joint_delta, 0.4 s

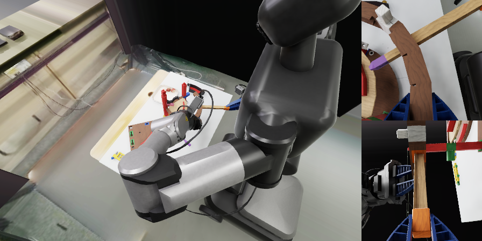R joints 24 -62 58 -102 -22 -58 -13, 124 -122 200, 68 74 -2, -3 0 -100, 19. L joints -80 70 -99 -125 -76 -21 -45, 245 18 208, -9 -68 -72, -99 12 1, 22. Camera 104 436 910, 24 -45 -86, -88 -47 0

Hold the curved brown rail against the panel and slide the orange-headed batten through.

R493502498495497512502481 L500500500500500500500478
